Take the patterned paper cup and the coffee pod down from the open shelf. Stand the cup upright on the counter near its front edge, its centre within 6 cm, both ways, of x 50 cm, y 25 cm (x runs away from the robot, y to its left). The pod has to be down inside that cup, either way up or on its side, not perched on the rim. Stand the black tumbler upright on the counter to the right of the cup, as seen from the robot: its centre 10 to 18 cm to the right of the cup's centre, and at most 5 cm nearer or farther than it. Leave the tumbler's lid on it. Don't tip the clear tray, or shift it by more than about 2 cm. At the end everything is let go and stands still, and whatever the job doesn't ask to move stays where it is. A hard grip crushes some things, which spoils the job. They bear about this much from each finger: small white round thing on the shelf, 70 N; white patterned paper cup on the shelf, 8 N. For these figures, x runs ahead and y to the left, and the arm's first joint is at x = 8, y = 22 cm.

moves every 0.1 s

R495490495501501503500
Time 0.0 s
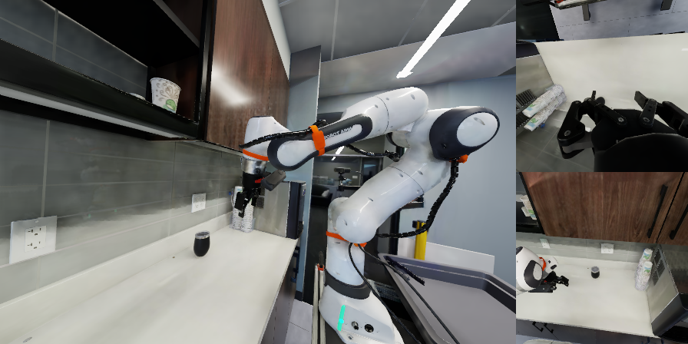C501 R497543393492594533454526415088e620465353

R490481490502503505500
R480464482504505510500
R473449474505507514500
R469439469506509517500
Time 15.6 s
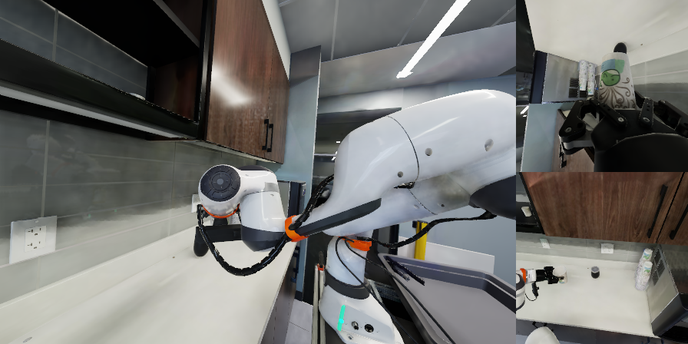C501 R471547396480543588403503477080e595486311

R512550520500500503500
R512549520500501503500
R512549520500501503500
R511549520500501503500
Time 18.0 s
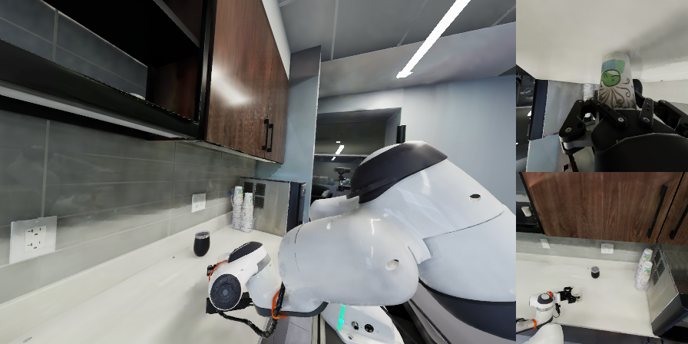C501 R478609414485542590402503482080e562513300

R503508501499499504500
R502507501499499504500
R502504501499498503508
R501503500499498503508
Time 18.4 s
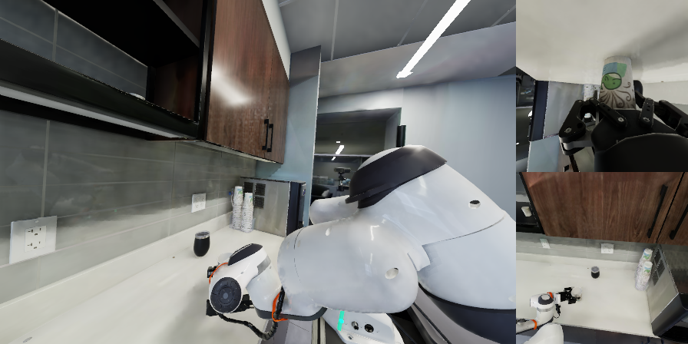C501 R478610414485542590402503482085e561514300

R501502500499498503507
R502502500499499503500
R503502501499499503500
R504501501
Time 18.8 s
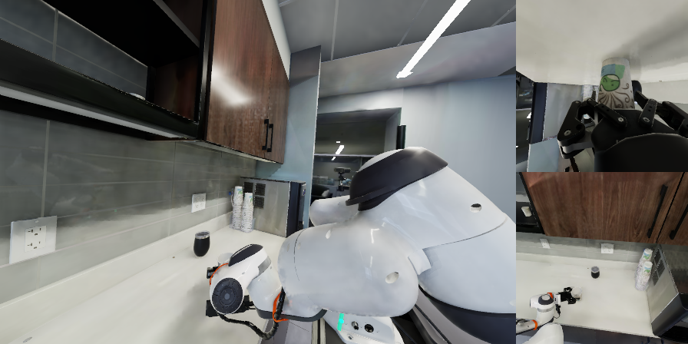C501 R478611414483542589402500481088e561515299

R504500501
R503499500
R501498499
R500498498
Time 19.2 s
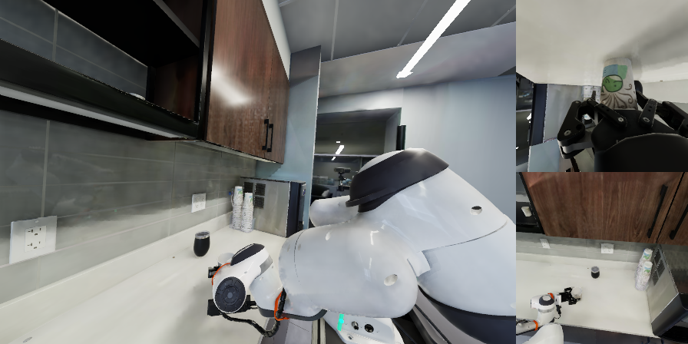C501 R478611415483542589402500481088e561515299

R500498498
R500498498
R500498499
hold
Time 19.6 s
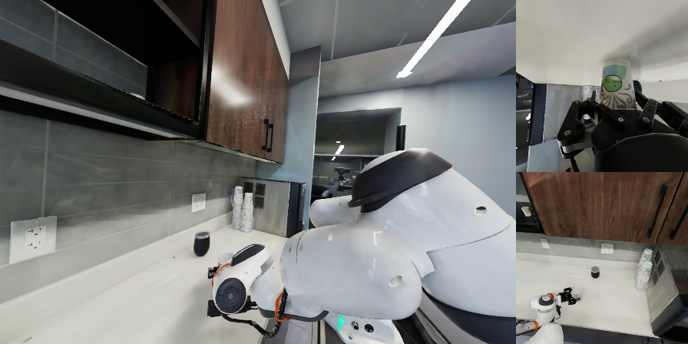C501 R478611414482542589402500480088e562515299

hold
hold
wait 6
R503500489
R506500478
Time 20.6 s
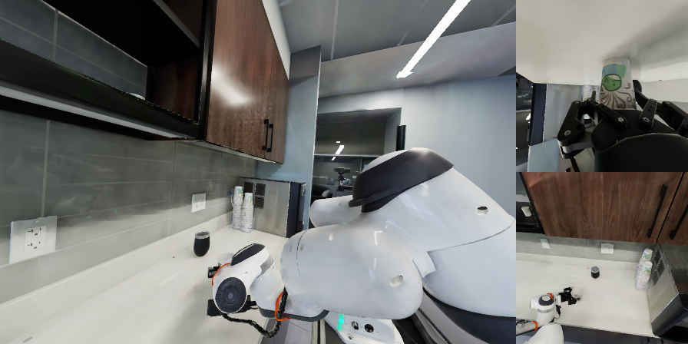C501 R478611413482542589402499480088e563515299

R508497465
R510495455
R508479457
R505463463
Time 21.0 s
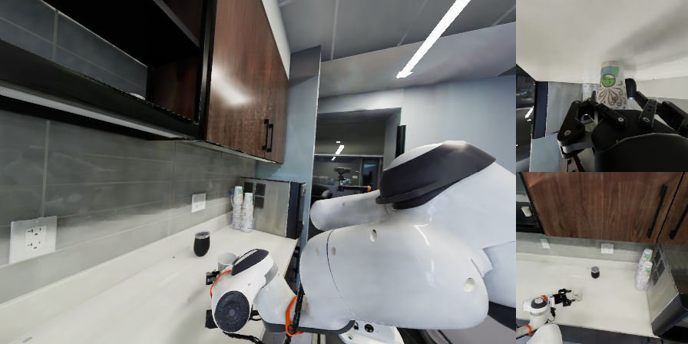C501 R479607403480540590402499479088e573511298

R501445473497502499500
R501436481497502497500
R501432485496501495500
R500432485496500494500
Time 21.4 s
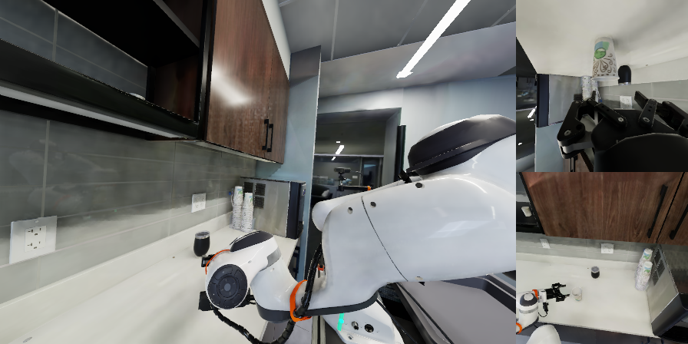C501 R476586396480539590402496480088e585502301

R498433482496497494476
R496434480496495494476
R494435477496493494478
R492435476497492494487
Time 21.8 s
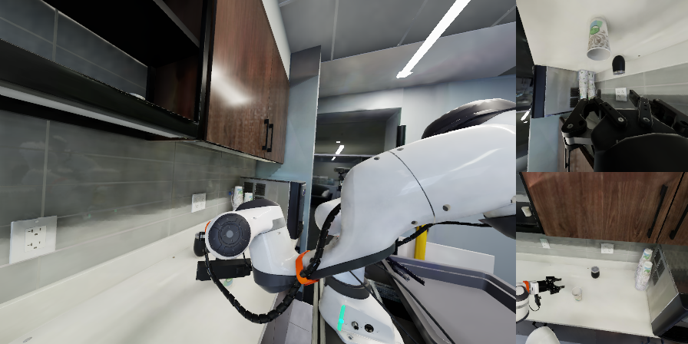C501 R474564391476543587403496475066e596492307

R490435474497490493500
R486434472497489493500
R484433470497488494500
R483432470497488494500
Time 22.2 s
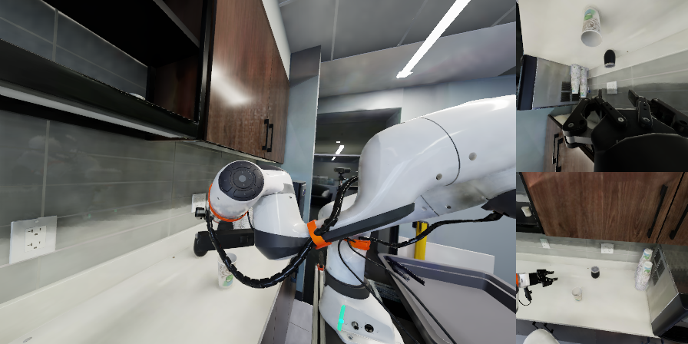C501 R470543382467546582407498464064e606486314

R482432470497488494500
R481431470498488494500
R481431470498488493500
R480430470498488493500
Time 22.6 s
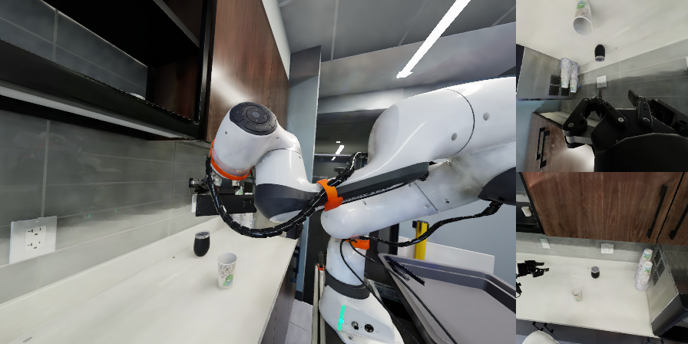C501 R465522374459549577412498453064e611482320

R480430470497488494500
R479429470497488494500
R479429470497488494500
R478429470497488494500
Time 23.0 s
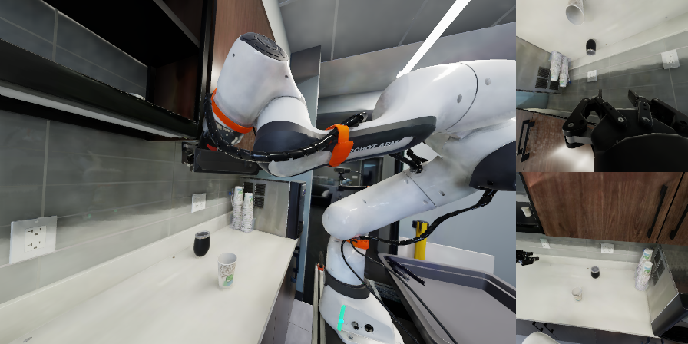C501 R461501365451552570418499443064e612477325

R477429470497488494500
R477429470497488493500
R477429469496487493500
R477428469496487494500
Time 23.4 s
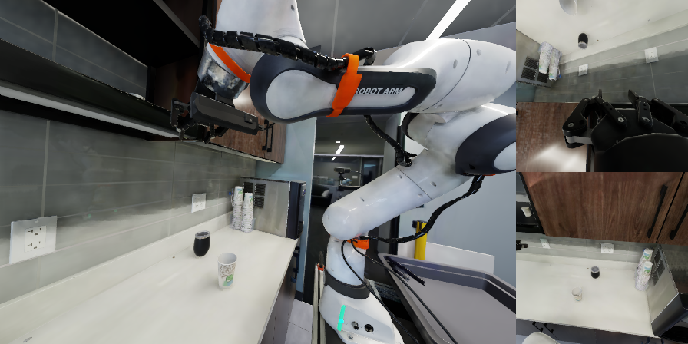C501 R456480356445555563425500434064e608471331

R474428470495487494500
R471429471495487494500
R463434479496489494500
R455439487496490495500
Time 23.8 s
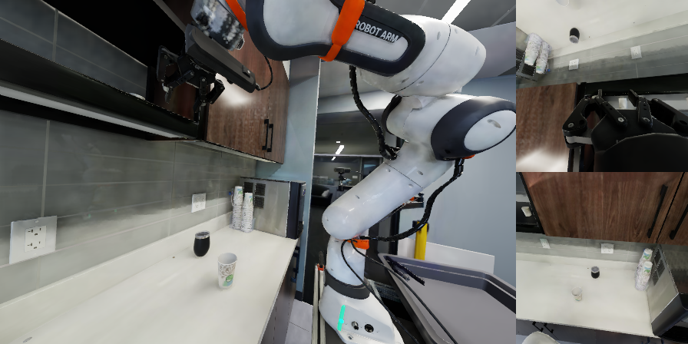C501 R449461348440558555433499426064e599464337

R450450496497493496500
R450459503498495496500
R463470506499496497500
R468475507499497498500
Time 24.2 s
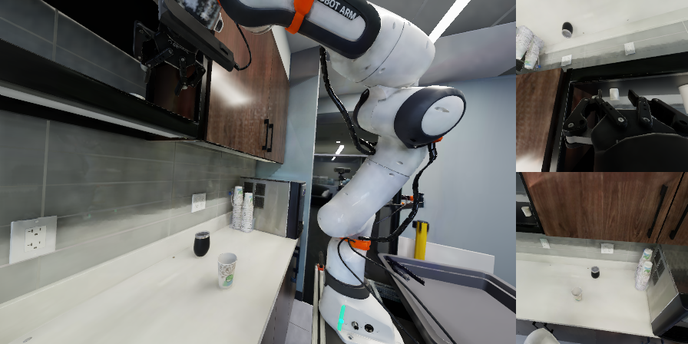C501 R437452349439561550436499423064e584460343

R474478508
R477480507
R480482507
R484483507
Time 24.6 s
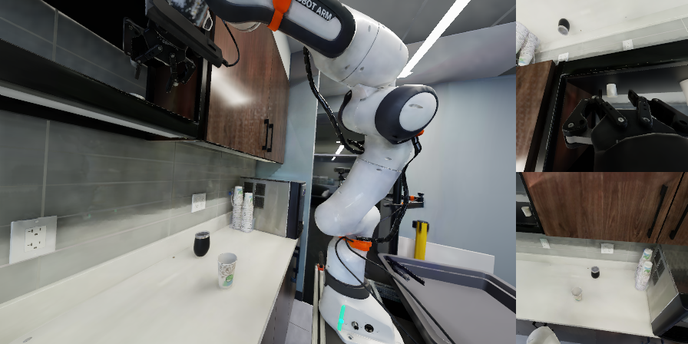C501 R430450350439562549437499423064e576459346

R487484507
R489485507
R491485507
R492486507
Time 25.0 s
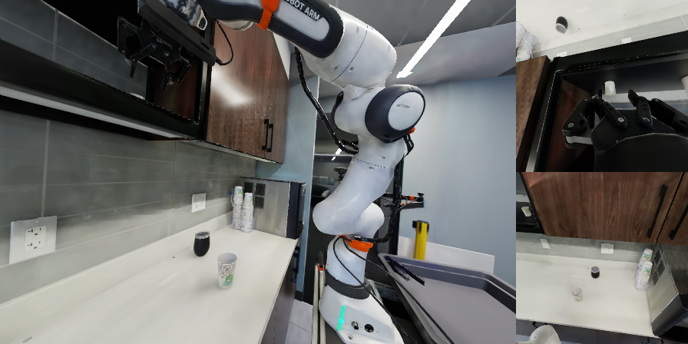C501 R426449351438562549437498423064e572459348

R492486507
R493487507
R496488506
R499489505
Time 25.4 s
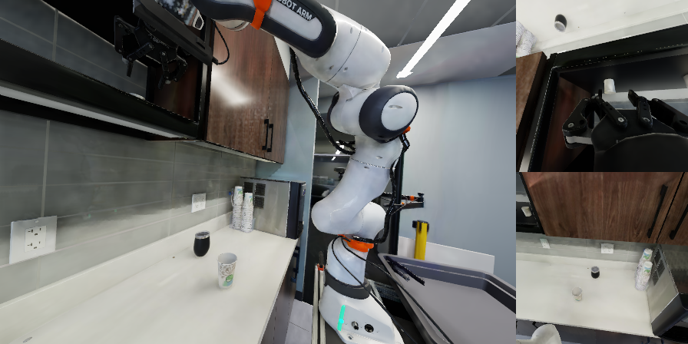C501 R424448352438562549437498423064e569459348

R501489504
R502490504
R502491504
R501492504
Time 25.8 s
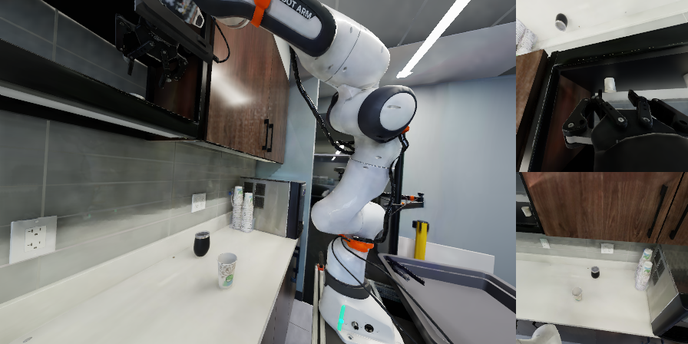C501 R424446352439562549437499422064e568459348

R500495503
R500497502
hold
hold
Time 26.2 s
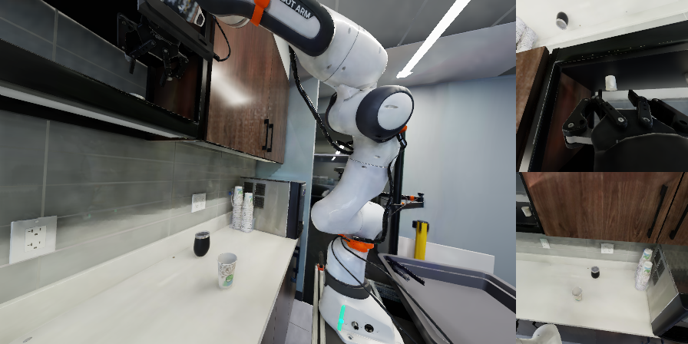C501 R424445353439562549437499422064e568459349

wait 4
R493506506
R486510511
R477516518
R470519521
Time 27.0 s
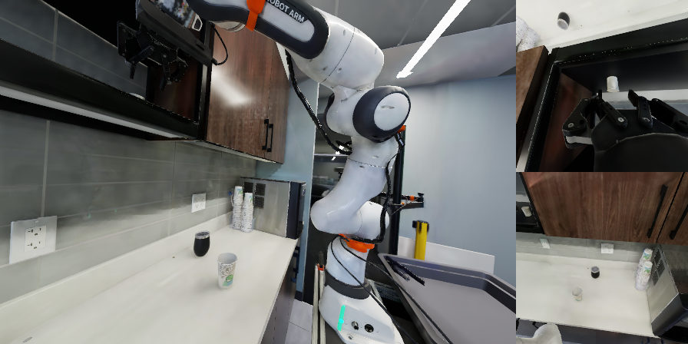C501 R421447356440562551436501423064e566459349

R474515515
R475515513
R477513508499498501500
R477513506499497502500
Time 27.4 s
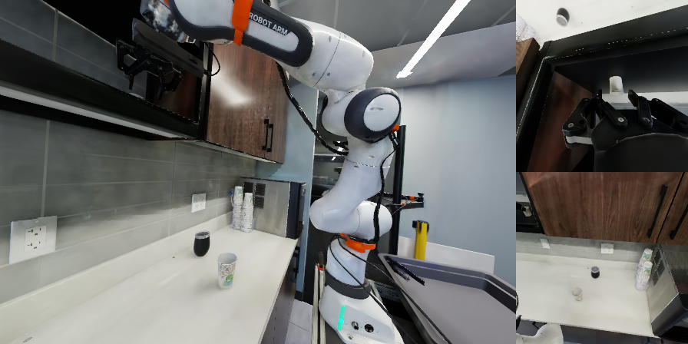C501 R416451362441562551436502423064e563460350

R479511506499498502500
R481510505
R483509503
R484508502
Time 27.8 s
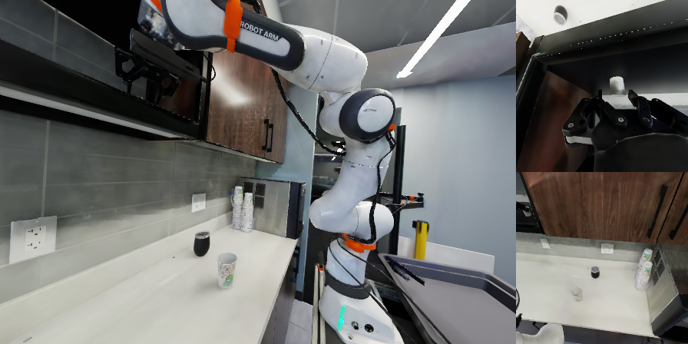C501 R413453364440562551436501423064e561460350

R485507502
R485507502
R485507502
R487505501
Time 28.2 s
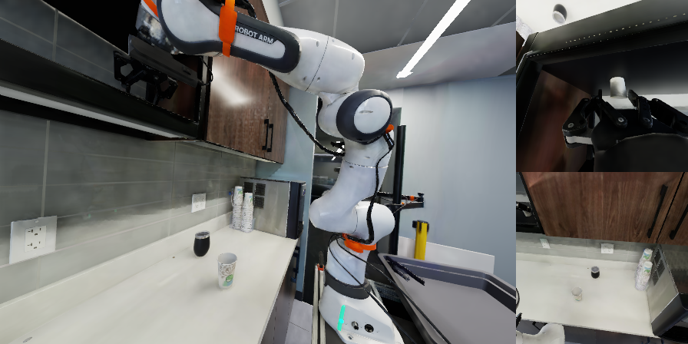C501 R411455366440562551436501423064e559461350

R489504499
R490503498
R491502497
R491502497
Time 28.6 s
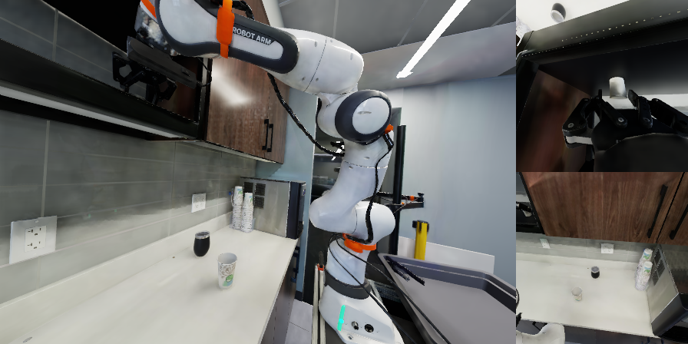C501 R410455366440562550436501423064e559461349

R493502498
R496502500
R498501500
hold
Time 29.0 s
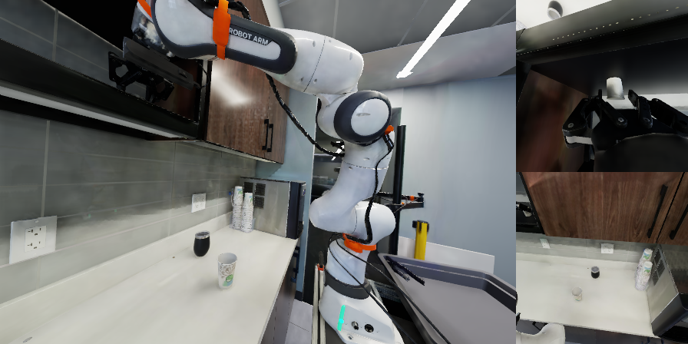C501 R408456365439561550437500422064e558462348

hold
R501499502
hold
hold
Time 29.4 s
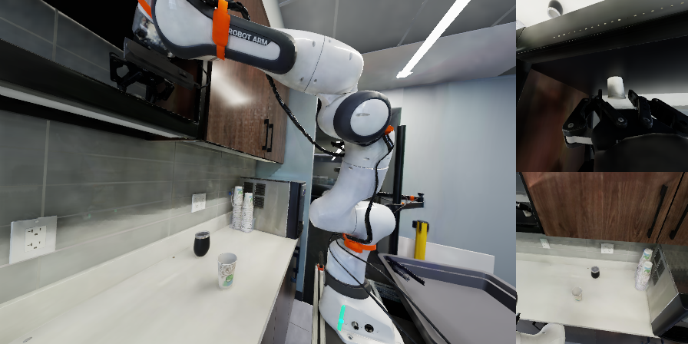C501 R408456366439561550437500422064e558462348

hold
R501501498
R501501498
R501501498
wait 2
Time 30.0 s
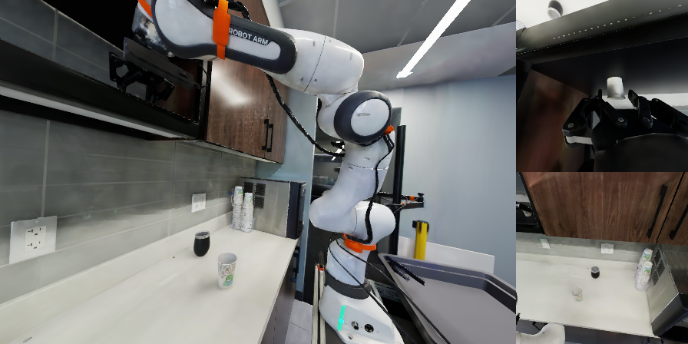C501 R408456365439561550437500422064e558462348

hold
hold
hold
R500500500500500500460
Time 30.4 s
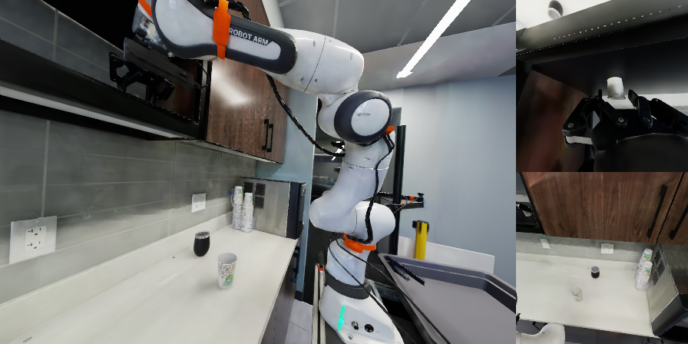C501 R408456365439561550437500422063e558462348

R500500500500500500460
R500500500500500500460
R500500500500500500467
R500500500500500500476
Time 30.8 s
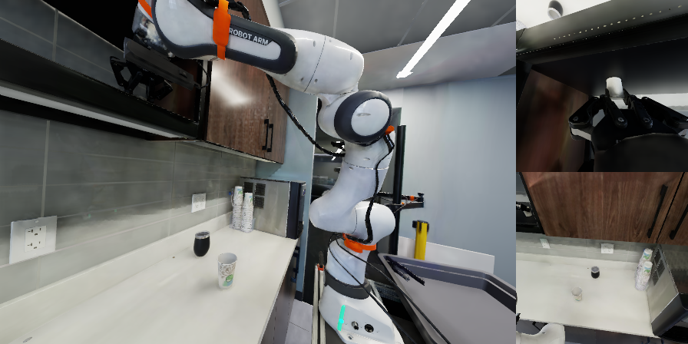C501 R408456365439561550437500422035e558462348

R500500500500500500485
R500500500500500500486
R500500500500500500486
R500500500500500500486
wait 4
R508492498499499499490
R515484496
R529481496497499497490
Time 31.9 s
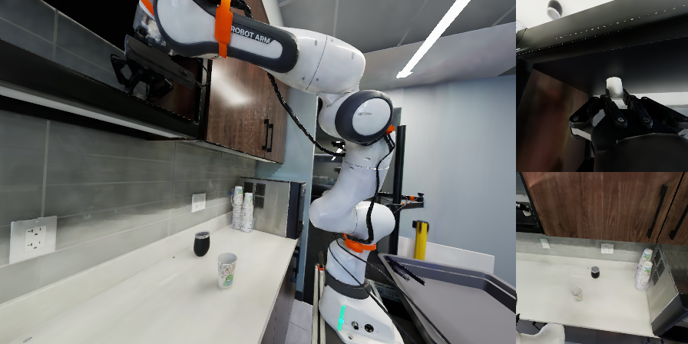C501 R409454365438561549437499422033e560461349

R542482498496499494490
R550486499495498492490
R552491500495498491490
R551498501495497491490
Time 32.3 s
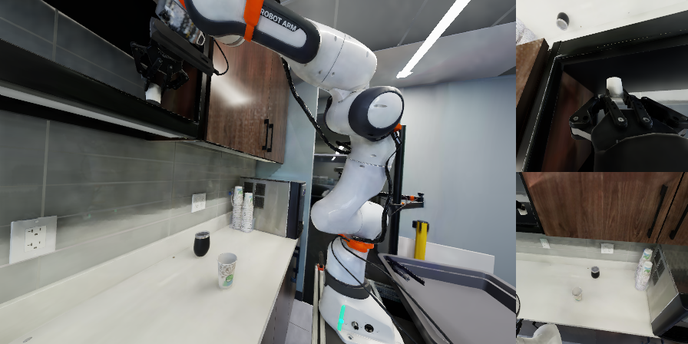C501 R421448364440565546438498422033e567458352

R550501502495498491490
R551504502496498491490
R553504502496499492490
R554508504497499492490
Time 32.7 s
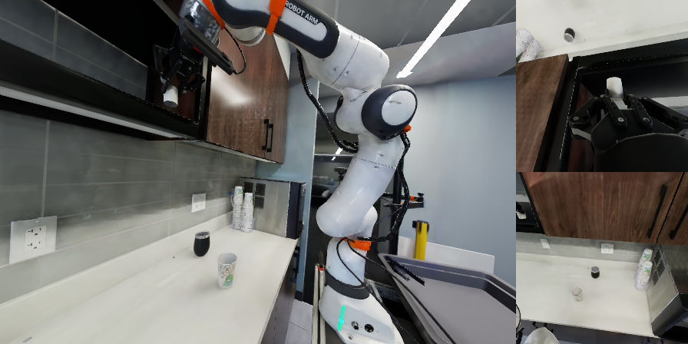C501 R435449364444573539441498419033e577456354

R556511506497500493490
R553520508498500493490
R550527511498500493490
R544535513498500493490
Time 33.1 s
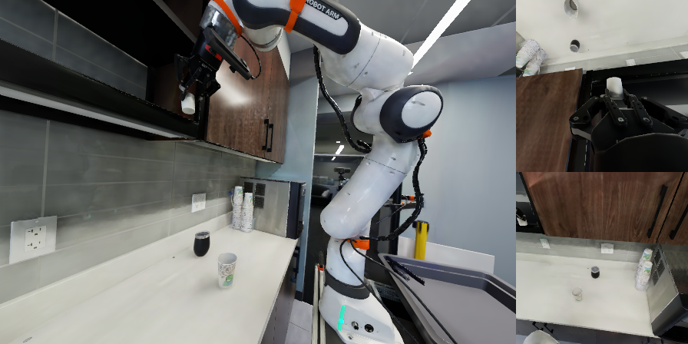C501 R447454366448578535443498418033e588457350

R539540515498499494490
R532542516498499494490
R527543516498499496490
R521543515498498497490
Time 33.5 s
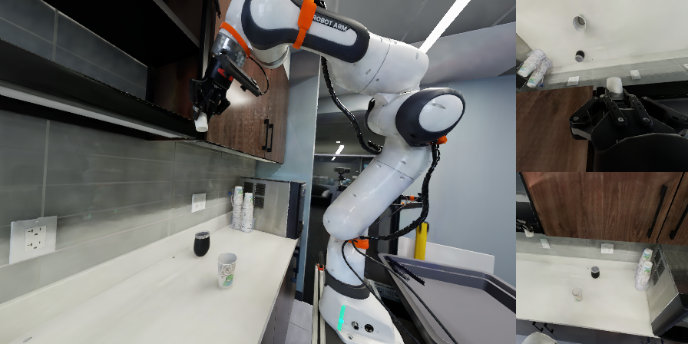C501 R455466371454583532444500417033e596459348

R519543515498498497490
R517543515498498497490
R516543514498498498490
R515542514498498498490
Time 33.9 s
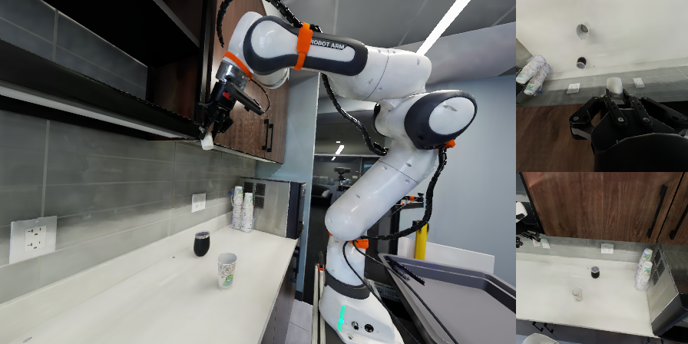C501 R459480376457586528445500416033e601460348

R514542514498497498490
R513542514498497498490
R512541514498497498490
R512541514498498498490
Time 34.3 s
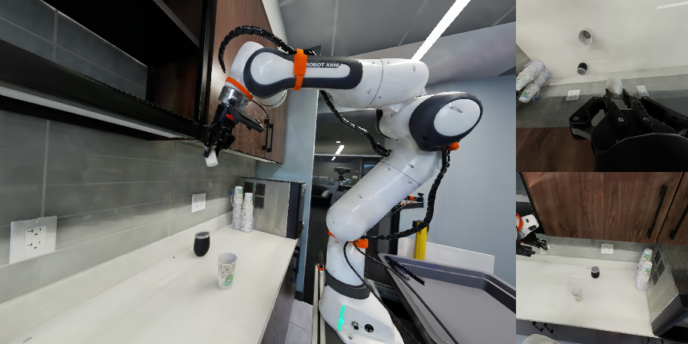C501 R462494381460588525447501415033e604461348

R511541513498498498490
R511541513498498498490
R510541513498497498490
R510540514498497498490
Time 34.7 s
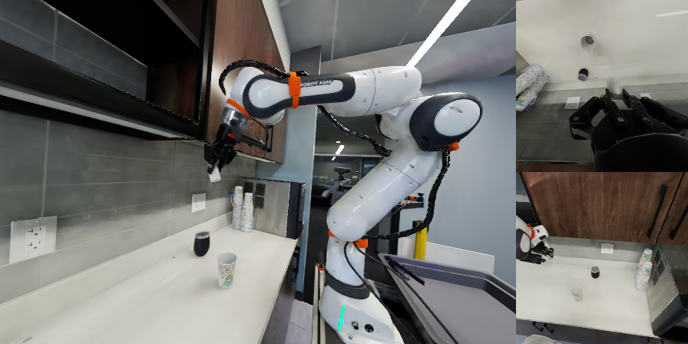C501 R464506385463590523448501414033e605461349

R510540514497497498490
R509540513497497498490
R508540513497497498490
R506540513497497498490
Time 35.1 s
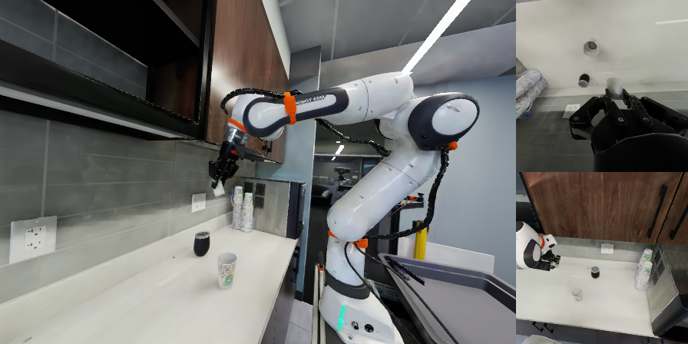C501 R467521390467592520450501413033e606460350

R505541513497498498490
R505541513497498498490
R504541513497497497490
R504541512497497497490
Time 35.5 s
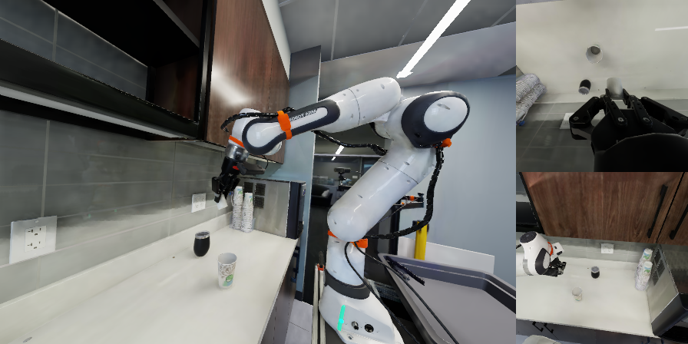C501 R469533395470594518452501412033e604459352

R504540513497497497490
R504540513497497497490
R504541513497497497490
R504541514497498497490
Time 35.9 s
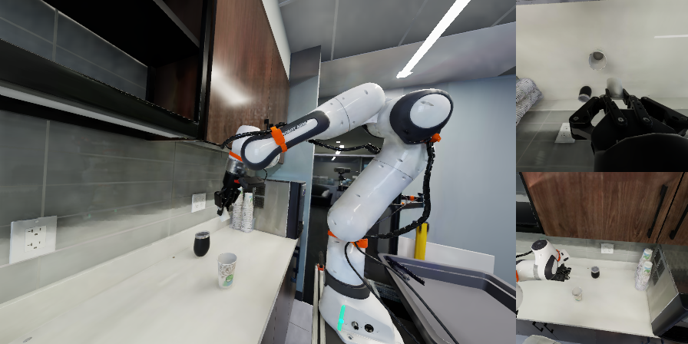C501 R472548399474596515454502411033e599457356

R503541515497498497490
R503541516497498497490
R504540517497498497490
R504541519497498497490
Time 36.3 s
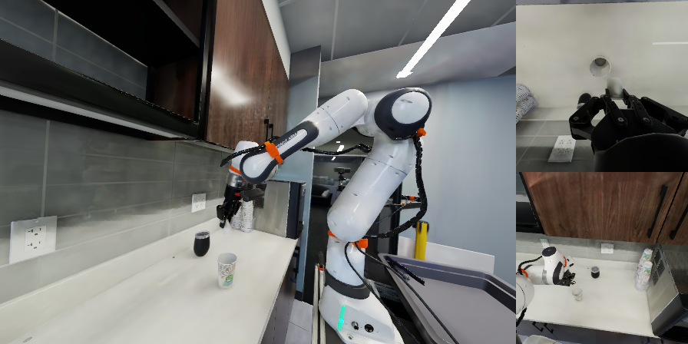C501 R474560402478597511456501410033e594455360

R504539520498498497490
R501528516
R501524515499498498490
R500520514
